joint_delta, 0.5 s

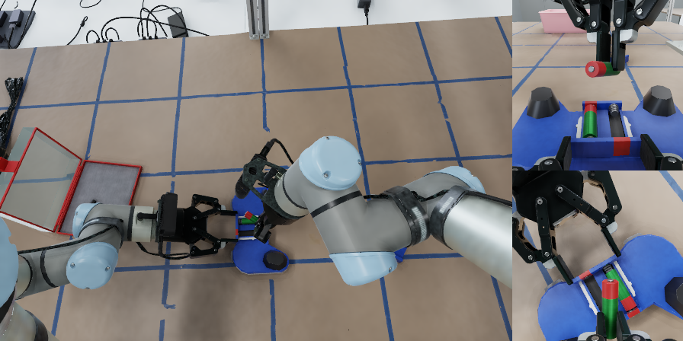R joints 112 -81 124 -142 -72 -37, 381 10 107, 3 35 -94, 86 -48 -15, 13. L joints -76 -117 -139 -50 24 128, 388 76 50, 0 -95 -31, -100 0 0, 62. Camera 171 -12 823, 42 4 -91, -3 -100 -6

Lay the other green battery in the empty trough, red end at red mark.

R505556514429537208487 L500500500500500500460
